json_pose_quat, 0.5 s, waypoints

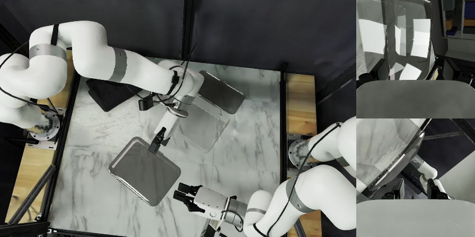R -202 -42 159, 25 96 -15, -61 27 74, 40. L -62 53 163, -73 37 -57, -50 28 82, 87. Camera -250 -28 1153, 30 2 -95, 11 -99 2
{"right": {"position": [-0.202, -0.042, 0.159], "rotation": [0.306, -0.174, 0.737, 0.577], "gripper": 0.040}, "left": {"position": [-0.062, 0.053, 0.163], "rotation": [0.245, 0.457, -0.760, -0.391], "gripper": 0.087}}

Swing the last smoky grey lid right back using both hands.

{"right": {"position": [-0.211, -0.040, 0.159], "rotation": [0.282, -0.171, 0.728, 0.601]}, "left": {"position": [-0.068, 0.054, 0.158], "rotation": [0.233, 0.446, -0.768, -0.396], "gripper": 0.088}}
